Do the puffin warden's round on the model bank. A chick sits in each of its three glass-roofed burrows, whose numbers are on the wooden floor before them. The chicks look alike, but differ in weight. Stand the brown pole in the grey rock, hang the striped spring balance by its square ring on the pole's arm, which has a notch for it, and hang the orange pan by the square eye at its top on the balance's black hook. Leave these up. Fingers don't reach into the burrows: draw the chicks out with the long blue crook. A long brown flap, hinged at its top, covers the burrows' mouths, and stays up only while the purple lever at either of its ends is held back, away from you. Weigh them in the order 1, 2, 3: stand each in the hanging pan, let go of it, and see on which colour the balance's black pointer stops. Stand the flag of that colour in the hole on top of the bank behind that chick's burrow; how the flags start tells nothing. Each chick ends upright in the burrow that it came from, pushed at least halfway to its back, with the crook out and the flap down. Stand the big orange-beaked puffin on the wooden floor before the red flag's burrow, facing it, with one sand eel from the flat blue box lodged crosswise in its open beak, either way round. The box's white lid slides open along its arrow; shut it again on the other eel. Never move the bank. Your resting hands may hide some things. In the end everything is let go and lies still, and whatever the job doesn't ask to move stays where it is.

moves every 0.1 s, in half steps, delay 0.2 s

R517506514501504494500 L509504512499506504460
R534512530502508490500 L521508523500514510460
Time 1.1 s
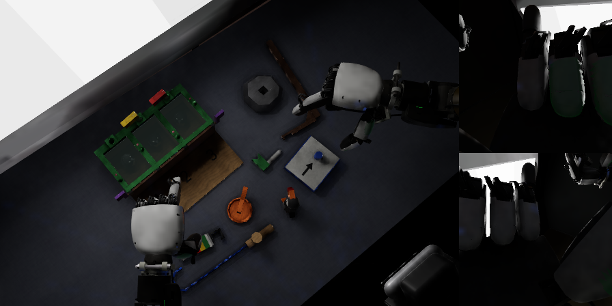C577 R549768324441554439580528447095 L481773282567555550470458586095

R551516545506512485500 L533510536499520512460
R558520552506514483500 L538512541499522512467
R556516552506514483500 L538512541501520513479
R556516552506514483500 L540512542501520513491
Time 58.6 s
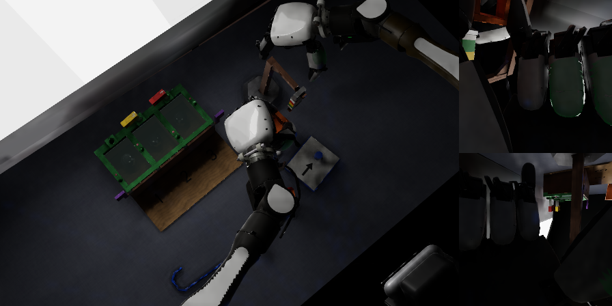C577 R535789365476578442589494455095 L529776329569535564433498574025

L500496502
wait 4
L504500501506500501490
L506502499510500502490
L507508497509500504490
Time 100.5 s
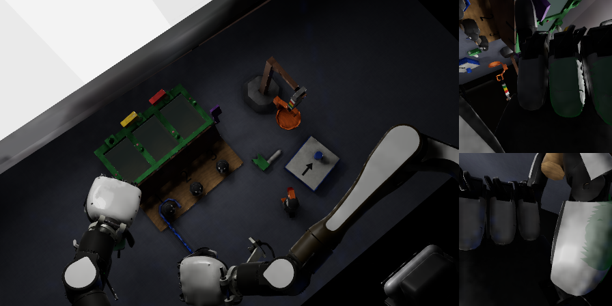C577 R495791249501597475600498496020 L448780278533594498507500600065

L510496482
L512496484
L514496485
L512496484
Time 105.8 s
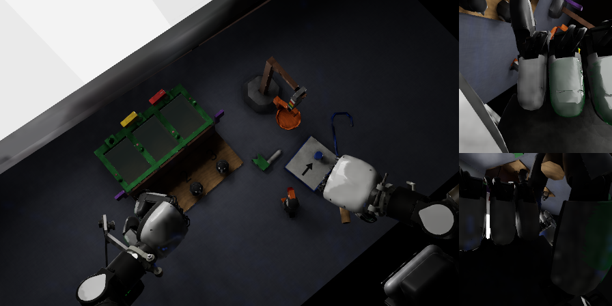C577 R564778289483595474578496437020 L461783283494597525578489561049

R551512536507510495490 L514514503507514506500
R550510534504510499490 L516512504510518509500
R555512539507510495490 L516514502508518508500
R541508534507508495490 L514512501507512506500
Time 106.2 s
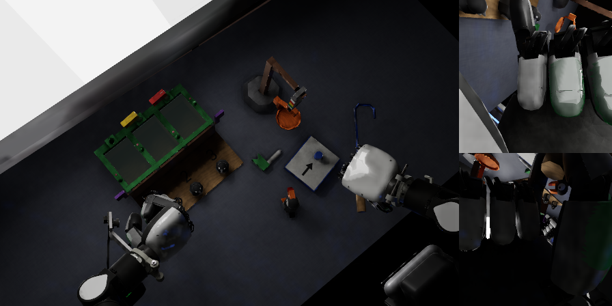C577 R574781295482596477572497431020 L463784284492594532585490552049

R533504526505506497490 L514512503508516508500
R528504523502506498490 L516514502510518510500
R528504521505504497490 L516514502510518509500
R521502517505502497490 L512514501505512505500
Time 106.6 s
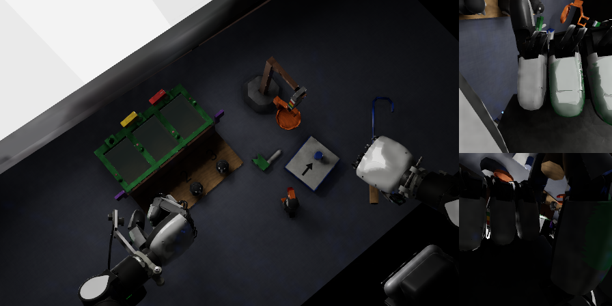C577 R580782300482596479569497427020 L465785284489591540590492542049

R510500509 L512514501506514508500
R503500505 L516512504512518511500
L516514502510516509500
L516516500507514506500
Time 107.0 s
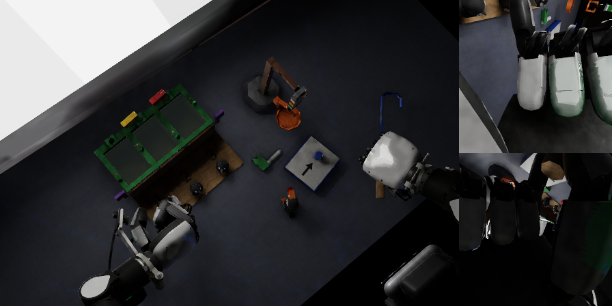C577 R583782302483597481568497427020 L467786285488587548595496532049

L515514499507514506500
L512512501507512506500
L510510500505510505500
L508510500503508503500
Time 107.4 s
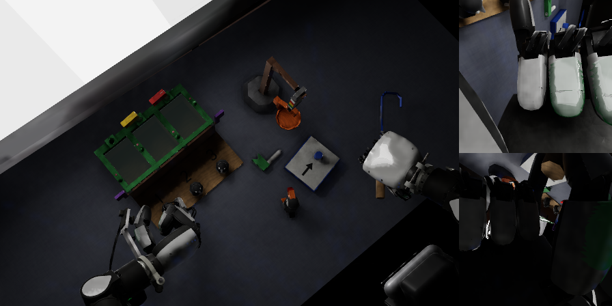C577 R583782302483597481568497427020 L469787285488583554597499523049

L506508499502506502500
L504506501
L504504501
L504504501
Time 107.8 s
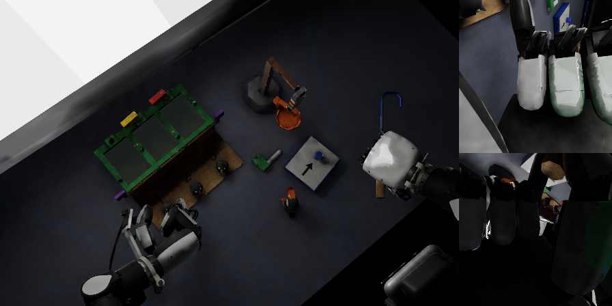C577 R583782302483597481568497427020 L469788285488582556598500520049

L504504501
L502502500
hold
hold
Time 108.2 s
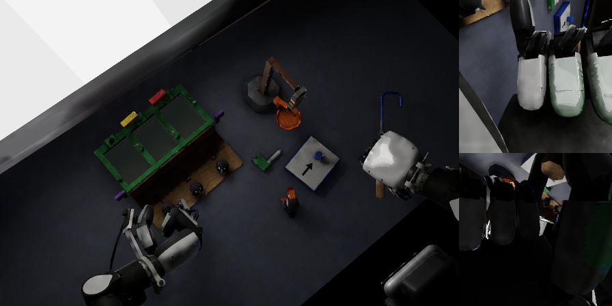C577 R583782302483597481568497427020 L470788285489582556598500519049

hold
L502514502
L502526502
L502524500
L504524501500500498500
L502522502
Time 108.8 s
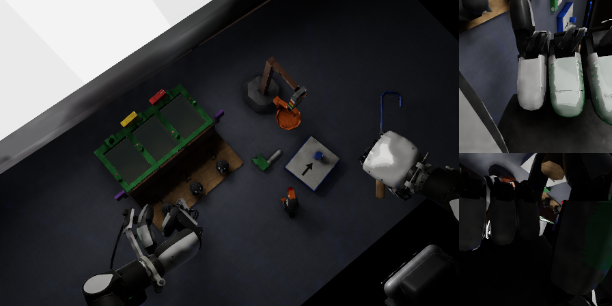C577 R583782302483597481568497427020 L470792285488582556598501519048

L502524500
L504522501
L504518501
L502516500
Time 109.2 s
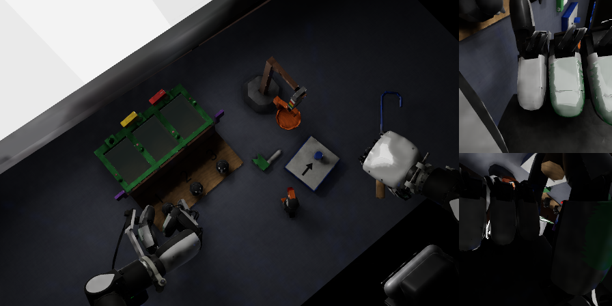C577 R583782302483597481568497427020 L470795285488582556598501519048

L502516500
L502514500
L502510500
L502504500
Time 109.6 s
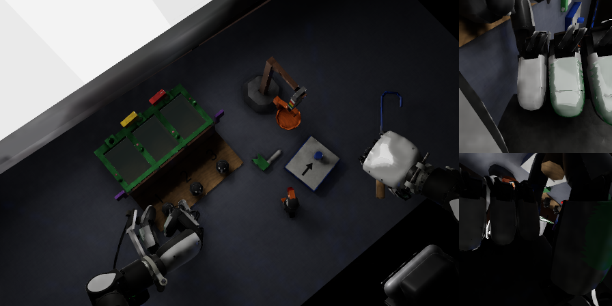C577 R583782302483597481568497427020 L470798286488582556598501519048

hold
hold
L500500500500500500460
L500500500500500500460
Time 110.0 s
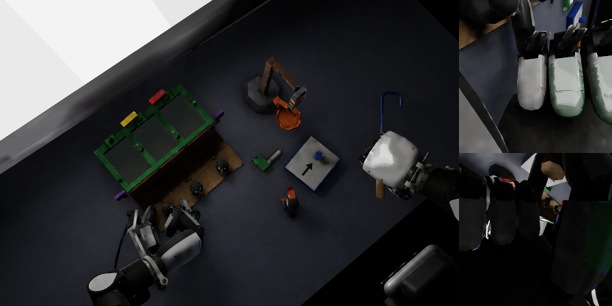C577 R583782302483597481568497427020 L470798286489582556598500519048

L500500500500500500465
L500500500500500500475
L500500500500500500475
L500500500500500500475
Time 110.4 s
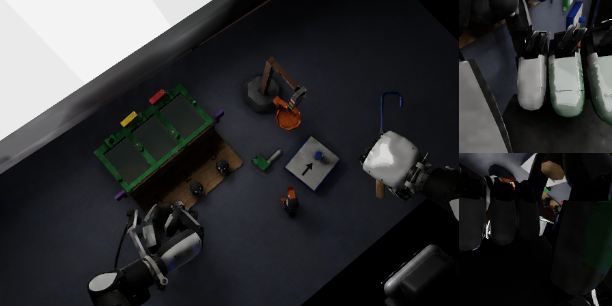C577 R583782302483597481568497427020 L470798286489582556598500519028

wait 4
L498482498
L498464498
L513446499500502498490
L522434503502504498490
L540438513504510499490
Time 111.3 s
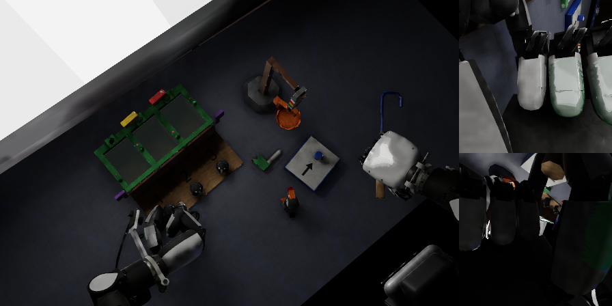C577 R583782302483597481568497427020 L472795285490583555598500518028

L552448524505512497490
L556456531503512497490
L558464542503512497490
L558470550505510497490
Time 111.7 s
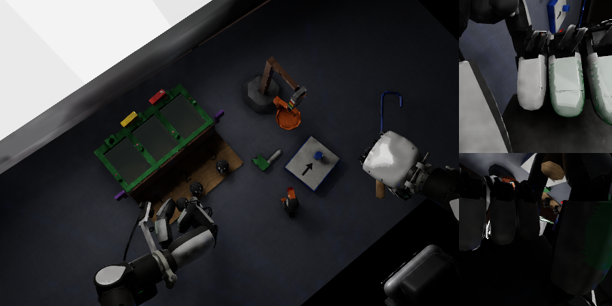C577 R583782302483597481568497427020 L481786288496583556599498510028

L559474555505510497490
L550482540503508497490
L555486537503510497490
L563490539502510498490
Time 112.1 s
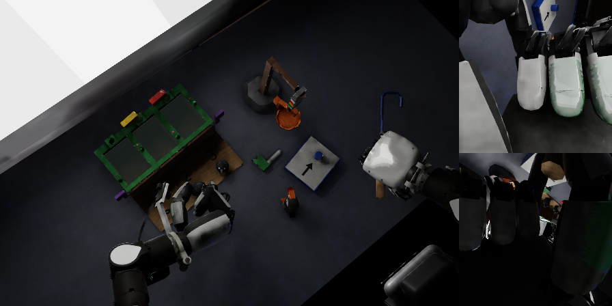C577 R583782302483597481568497427020 L490782296500582557600497505028

L570488545502510498490
L556490533502508498490
L556490531502510498490
L561490537502510498490
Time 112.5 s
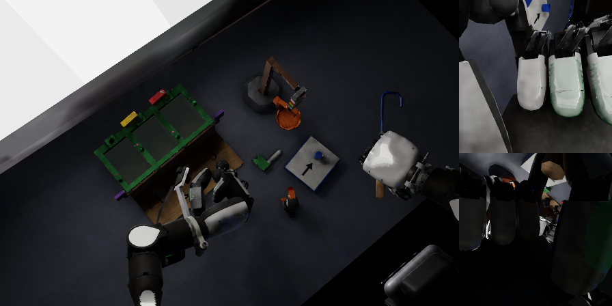C577 R583782302483597481568497427020 L500781303503582557600496499028

L570488543502510498490
L556490533502508498490
L558486532502508498490
L561484537500508498490
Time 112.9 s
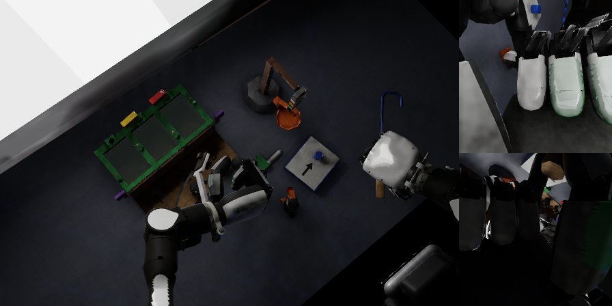C577 R583782302483597481568497427020 L510780309506582557600497494028

L568478544502508498490
L554482533504508499490
L555498527504508501490
L556514525501508504490
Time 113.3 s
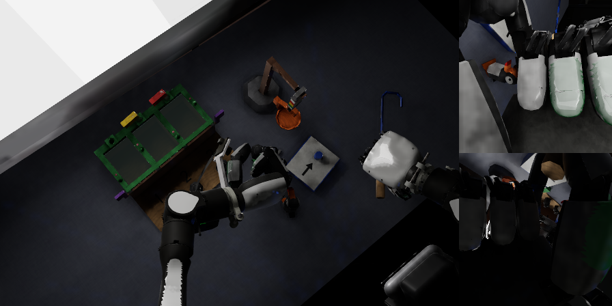C577 R583782302483597481568497427020 L520778315509582557599496489028

L554516525501508504490
L541506518
L529508515502504500490
L523514516502504502490
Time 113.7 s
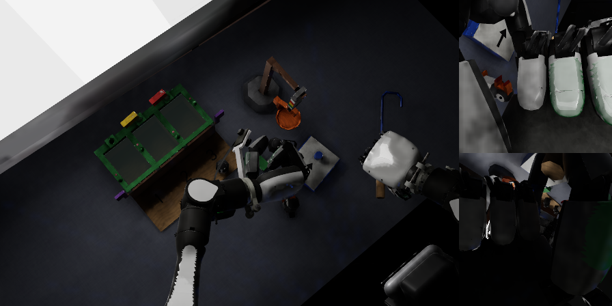C577 R583782302483597481568497427020 L529781318510582556599499485028

L519518515
L516512510
L514506511
L507502516
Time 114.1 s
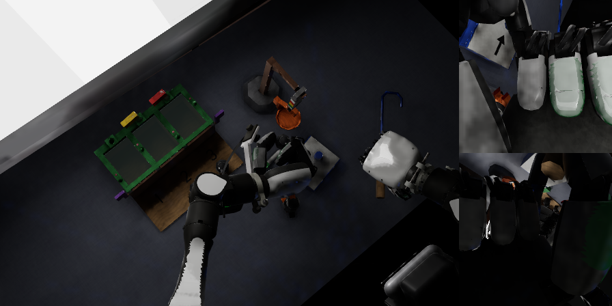C577 R583782302483597481568497427020 L531784320509582556599500483028

L506500518
L507498516500502500490
L507496516
L506496518
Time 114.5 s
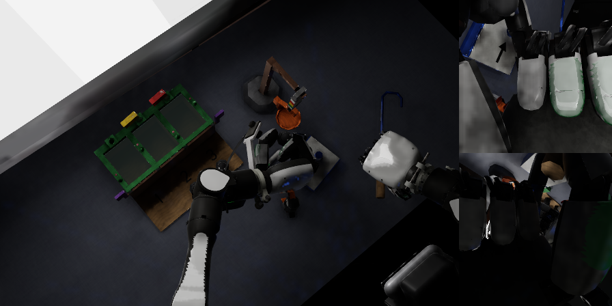C577 R583782302483597481568497427020 L532785322509582556599501483028

L505496513
L505496507
L503496503
L502496502
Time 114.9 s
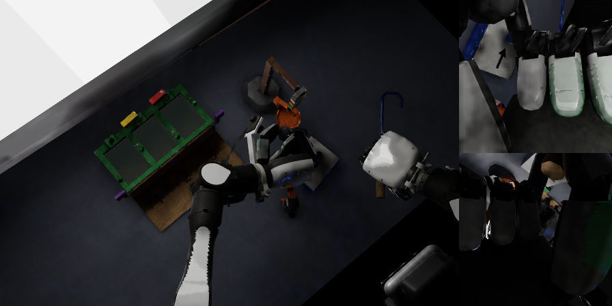C577 R583782302483597481568497427020 L533784324509582556599500483028

hold
hold
hold
hold
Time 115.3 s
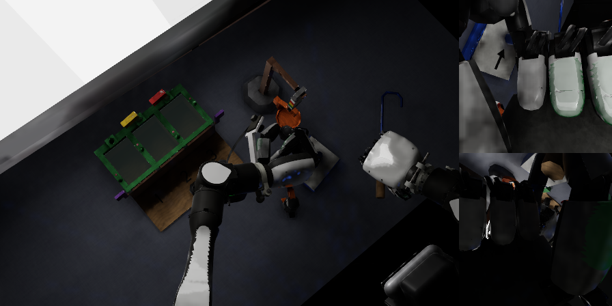C577 R583782302483597481568497427020 L533784325510582556599500483028

L502500511
L504502519
L506502528
L510502529
L512506529
L510508529
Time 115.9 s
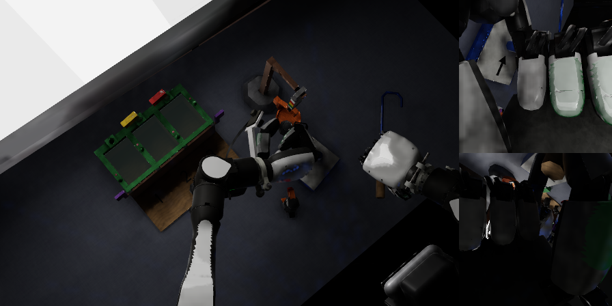C577 R583782302483597481568497427020 L533784329509582556599500483028

L509512525
L508514520
L507512514
L508512510
